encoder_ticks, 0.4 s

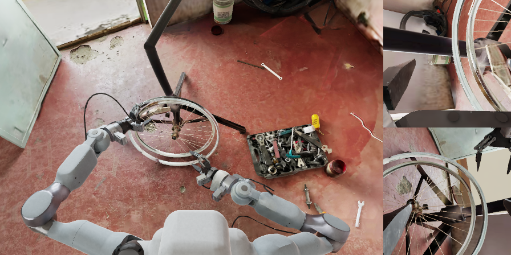R joints -38 37 -30 127 -32 -14 -9, 421 55 461, 61 76 -22, 30 4 95, 101. L joints 141 20 -90 -88 -12 -24 6, 646 250 524, 68 -64 -34, -42 3 -91, 100. Camera 23 -30 1634, 43 6 -90, 2 -100 -6
1613,2468,1706,3491,1682,1885,1945,101,3652,2280,1026,1049,1917,1773,2111,100

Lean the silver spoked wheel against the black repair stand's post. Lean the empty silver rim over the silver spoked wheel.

1613,2468,1706,3491,1682,1885,1945,101,3652,2279,1027,1048,1917,1775,2114,101
